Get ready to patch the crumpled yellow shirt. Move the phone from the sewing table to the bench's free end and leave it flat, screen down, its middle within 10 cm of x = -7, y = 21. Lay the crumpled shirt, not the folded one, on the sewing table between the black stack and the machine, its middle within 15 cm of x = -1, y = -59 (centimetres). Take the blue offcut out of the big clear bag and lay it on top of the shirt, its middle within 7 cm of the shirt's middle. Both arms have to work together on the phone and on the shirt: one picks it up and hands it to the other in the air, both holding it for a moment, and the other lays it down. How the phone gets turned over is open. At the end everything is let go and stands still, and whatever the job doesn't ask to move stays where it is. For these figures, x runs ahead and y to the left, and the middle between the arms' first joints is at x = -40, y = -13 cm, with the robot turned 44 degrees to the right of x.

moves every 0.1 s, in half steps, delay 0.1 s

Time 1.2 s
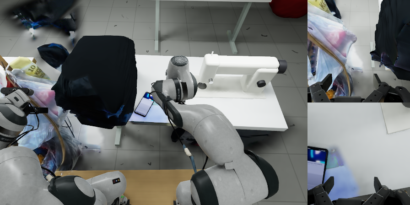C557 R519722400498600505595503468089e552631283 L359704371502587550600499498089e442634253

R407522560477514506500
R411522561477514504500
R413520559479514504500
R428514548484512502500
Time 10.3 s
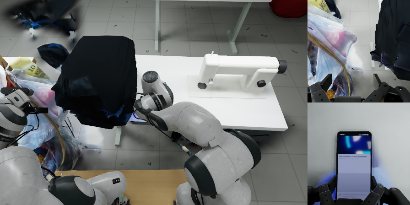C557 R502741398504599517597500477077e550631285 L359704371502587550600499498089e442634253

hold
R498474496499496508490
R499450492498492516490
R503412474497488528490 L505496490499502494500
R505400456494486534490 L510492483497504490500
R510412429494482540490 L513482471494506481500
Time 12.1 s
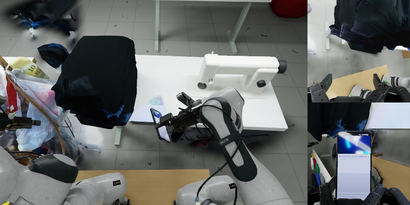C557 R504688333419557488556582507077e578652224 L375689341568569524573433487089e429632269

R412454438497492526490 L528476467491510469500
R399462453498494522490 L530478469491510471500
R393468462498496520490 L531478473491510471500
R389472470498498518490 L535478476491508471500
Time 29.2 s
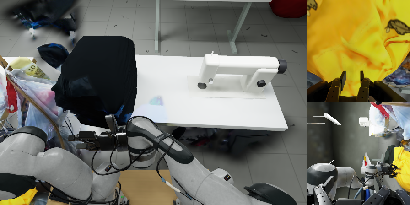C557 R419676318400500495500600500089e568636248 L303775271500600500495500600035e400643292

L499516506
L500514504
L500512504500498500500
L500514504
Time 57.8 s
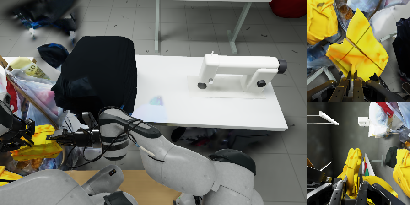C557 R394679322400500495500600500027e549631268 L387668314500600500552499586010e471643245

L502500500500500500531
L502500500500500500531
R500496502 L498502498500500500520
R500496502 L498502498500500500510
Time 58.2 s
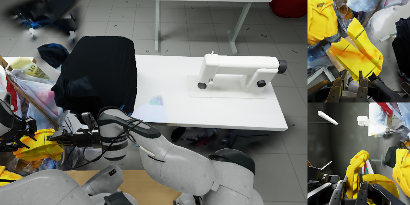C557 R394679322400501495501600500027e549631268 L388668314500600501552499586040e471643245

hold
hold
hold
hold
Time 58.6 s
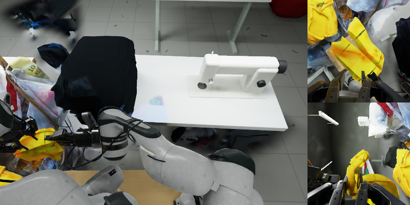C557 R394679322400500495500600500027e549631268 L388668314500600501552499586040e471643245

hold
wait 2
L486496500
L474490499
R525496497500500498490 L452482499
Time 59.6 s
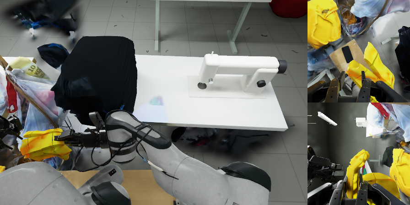C557 R412677320400507497507600500027e562635253 L370666313500600501552499586040e462637252

R612490486500502486490 L433532505504498496500
R611492494500500486490 L441548508506498497500
R611492500500500486490 L447552510506496497500
R610492502500500484490 L450556513506496497506
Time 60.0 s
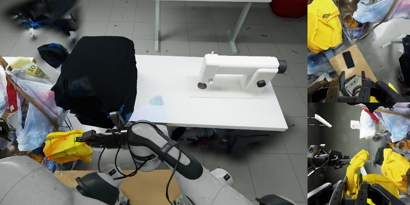C557 R432675319401516498516599500027e577642239 L359674314502600504550496587040e457635255

R612492504500500484490 L449554510506498497506
R612494504498502484490 L447554510506498497506
R612496506498502486490 L447554510506496497500
R612498510500502484490 L447554510506496497500
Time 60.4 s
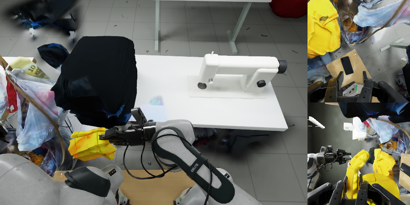C557 R458673321404527501527596500027e591657226 L347687316504600509547490588047e451633259

R611500512500502484490 L447554510506498499500
R613502518498504484490 L448554512506498499500
R612502520498506486490 L448554512506496497500
R610508524500506486490 L447554510506496497505
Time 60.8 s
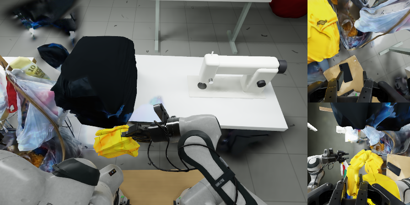C557 R481673325407537504537593498026e593669216 L336699317505599513545486588047e444631264

R608510526500508486490 L444554512506498497505
R607512534497510488490 L446552512508498497506
R607512538497512488490 L446552512506496497500
R597516551499514490490e461486490 L446552512506496497500
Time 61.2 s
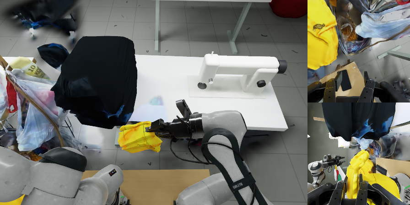C557 R502676332411545511544589494026e587672211 L325710318506598518543481589054e435631272

R590518562499518492490e460474500 L448554514506498497500
R578522579500522496490 L446554512506496499500
R569522586500524498490 L446554512506496499500
R552522596502528500490 L448554514506498497500
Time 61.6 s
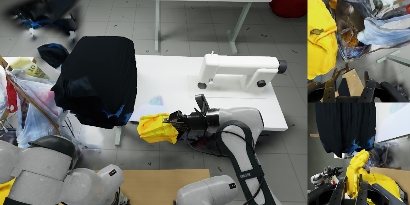C557 R518680349415547526545588487026e581666213 L315722320507597522540477589054e425632282

R543524603502530502490 L446556514506498497500
R532524608504530504490 L446556514506496497505
R528526608503530506490 L448554514506496499505
R518524611503528506490 L450556515506498497505
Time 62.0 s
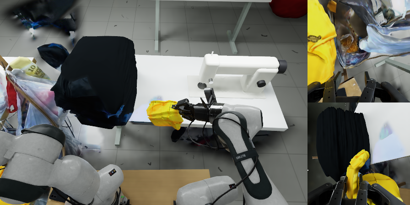C557 R525685368421544543538590479026e580657220 L305733322508596526538473589059e415636291

R510524612503528506490 L450556519506498497500
R498522614505526507490e514432594 L452558519506496497500
R494522614507524507490e515434606 L454558519506496499500
R482524611507520507490 L457558521506498499500
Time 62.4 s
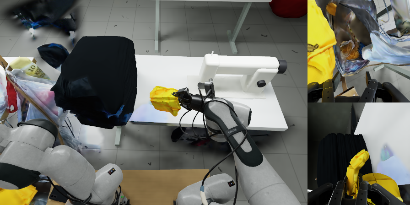C557 R525691393429538560529593475026e582644241 L295747325509595530535468588060e402644300

R476522612507518507490 L457560523506498497500
R468522611509516507490 L459560526506496497500
R464522609509514507490 L463560526506496497500
R460522606509514507490 L468558531502494496500
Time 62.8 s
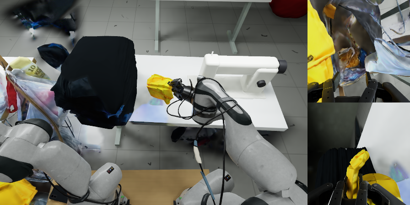C557 R518697414435531569521595477026e577634265 L288760329511593534532464588060e392653305

R460520606509514507490 L470560533501494494500
R460522606509514507490 L476560536501494492500
R460522604509512507490 L478558534501492492500
R469518583508510505490 L486552535497490490500
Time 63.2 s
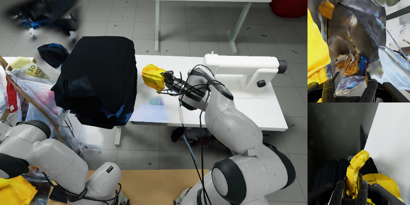C557 R511701433439524576514597481026e566631282 L284771335513593534526463589060e386662308

R475512564506508503490 L489550541495490489500
R500516516 L495550544495492489500
R518524484 L498552540495492489500
R531534459 L506548537495492491500
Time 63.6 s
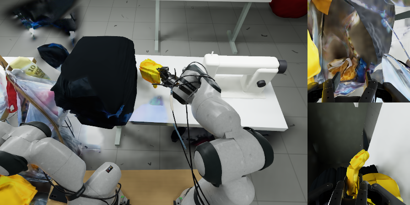C557 R511706437442522578513598482026e560631289 L283783343518593532516465592060e381671312

R533530455 L508546537495494493500
R531532453496500498490 L515544532
R533528453494500495490 L517544530498500500500
R535524452491498493490 L524542523500502502500
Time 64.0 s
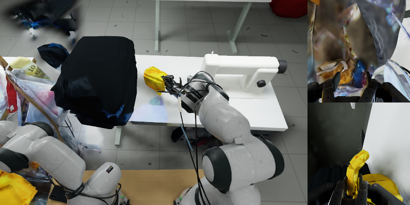C557 R518712428443525578514597480026e565631284 L286792348520593530514467593060e380675316

R536526450491498493490 L528538521500506504500
R533528451487498491490 L530534517499508506500
R533528453485500488490 L532532518501508508500
R531528457482500484490 L534528516501506508500
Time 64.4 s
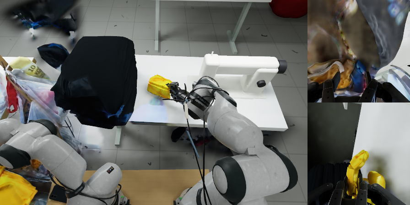C557 R524717419444534575520594472026e570631277 L291799351518594528520468593060e382675318

R529530457478500483490 L535528514501506508500
R525534458474498481490 L533522512501508506500
R524536460472498479490 L533520512503506506500
R526538465470500477490 L533518510501506506500
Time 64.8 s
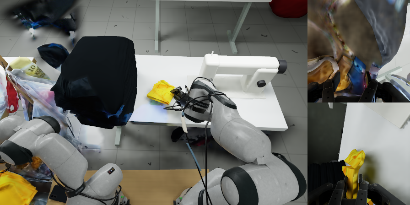C557 R530724411450553568531585457026e573631272 L298804353514595529526469591060e385672321

R522534466470500479490 L533516510501506506500
R519524474478500483490 L533514512502506504500
R519524476481500486490 L529512509502506504500
R511514487491498493529 L517508506
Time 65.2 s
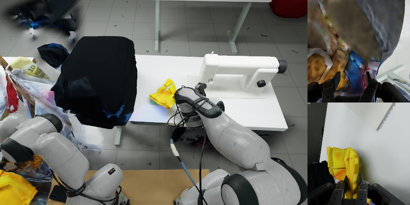C557 R534729406457569558541572444026e572632269 L304807354512595528532469590060e387669322

R505512492494500495529 L507502507
R502510498498500498529 L502498504
R500506500500500498521
R500500502500500498512
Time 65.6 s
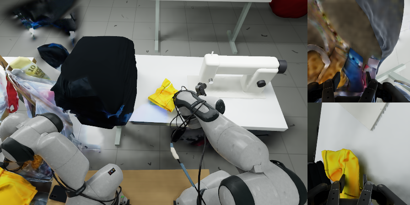C557 R534730405457571556542571443052e571631268 L305807354512595528532469590060e388669322

R500500502
hold
hold
hold
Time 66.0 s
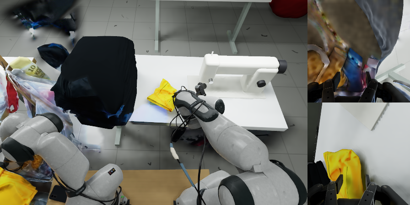C557 R534730405458571557542571443055e571632266 L305807354512595529532469589060e388669322

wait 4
R511484487
R521466472
R531448455
R534446447
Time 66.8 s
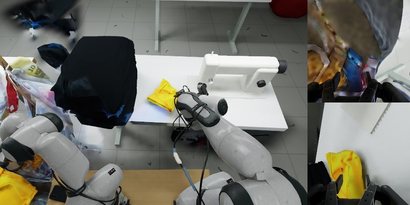C557 R538724401458571557542571443055e570633258 L305807354512595529532469589060e388669322

R546448447496498498500
R556448446
R573448444492500495500
R579450440490500495500
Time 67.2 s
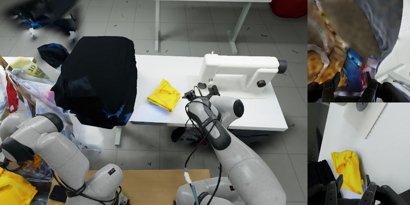C557 R552712389460574555544568441055e566640239 L305807354512595529532469589060e388669322

R583450443489500495500
R581448444490498495500
R563460455492498495500
R548470465494498497500
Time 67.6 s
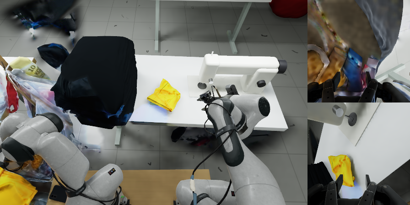C557 R567703379463578550546562437055e561644231 L305807354512595529532469589060e388669322

R520486484
R507496493
R496502500
hold
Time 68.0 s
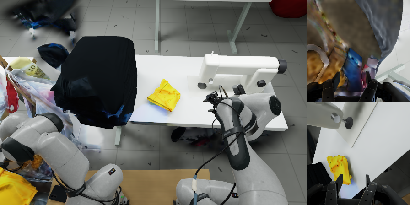C557 R570701377463579549547561436055e559645230 L305807354512595529532469589060e388669322

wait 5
L496504504
L491508505498500502500
L489512509498502504500
L489512509
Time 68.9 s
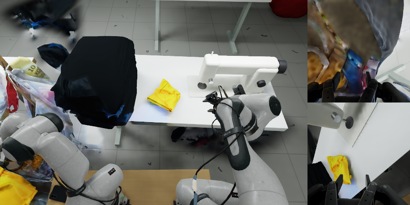C557 R570701377463579549547561437055e560645230 L304809356511596527533470590060e388670323

L493506505
L490506503498500502493
L489508505498502504493
L489512507498502504493
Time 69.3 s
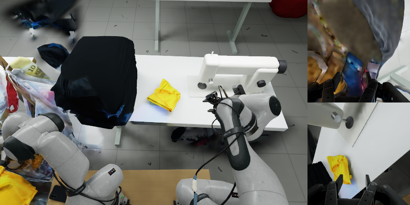C557 R570701377463579549547561437055e560645230 L302810356510596526534472590055e387672324

L489512509
L487510509498502502500
L487510509
L491510507498502504500
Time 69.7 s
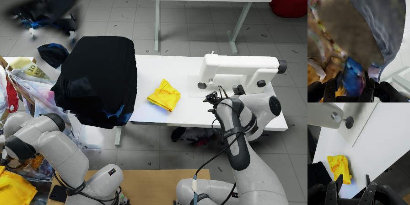C557 R570701377463579549547561437055e560645230 L301812358509596525536474590053e387674325

L491508505
L495510506
L498514504
L498512504
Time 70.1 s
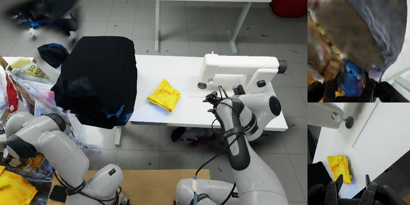C557 R570701377463579549547561437055e560645230 L300814359507597524537475590053e387676326

L498512504
L499514506
L499518506
L499520506
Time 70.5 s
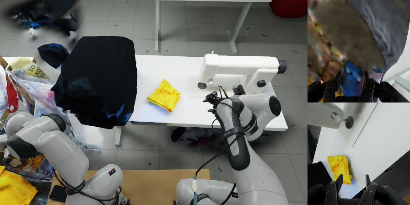C557 R570701377463579549547561437055e560645230 L300816359507597524537475590053e386677326

L500516504
L500500500
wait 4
L500500502
L500498504504500500500
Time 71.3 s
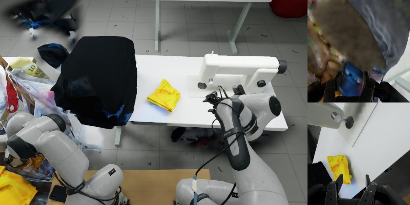C557 R570701377463579549547561437055e560645230 L300816360507597525537474589053e386677326

L502500504
L502504504
L502508502
L502510504
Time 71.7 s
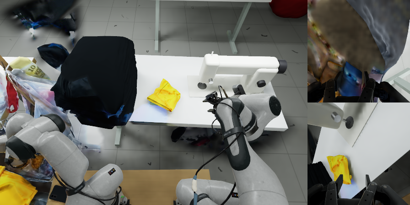C557 R570701377463579549547561437055e560645230 L300816360507596526537473589053e386677326

L502514504
L502516504
L502518504
L500500500
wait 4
L500500500495500506500
L498500500491498511500
L498502500486498515500
L498502500487498513500
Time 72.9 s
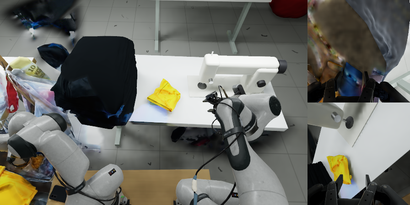C557 R570701377463579549547561437055e560645230 L300816360501598521538480590053e387677328

L498500500493498505500
L500500500500500500500
L500500500
L500490504
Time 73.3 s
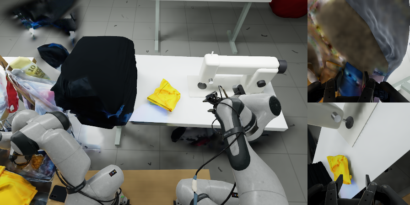C557 R570701377463579549547561437055e560645230 L300816360500598520538481591053e389676329

L494488503
L498490502
hold
hold
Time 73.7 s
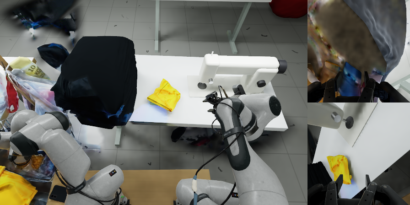C557 R570701377463579549547561437055e560645230 L300815360500598520538481591053e389676329

L498496502
L498496502
L498496502502498496500
L498496500505500492500
L494496499509500489500
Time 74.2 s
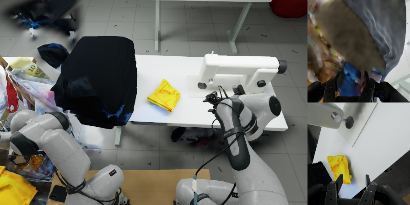C557 R570701377463579549547561437055e560645230 L300814360504597522537478590053e388676327

L494500501509500489500
L495506506507502495500
L499508508
L501510508
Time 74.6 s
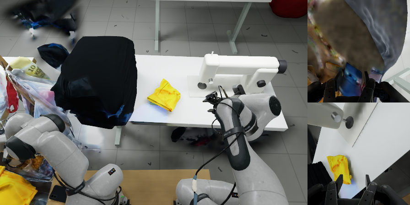C557 R570701377463579549547561437055e560645230 L299815361507596526537474589053e385677326

L500510504
L500510502
L500508504
L500508504
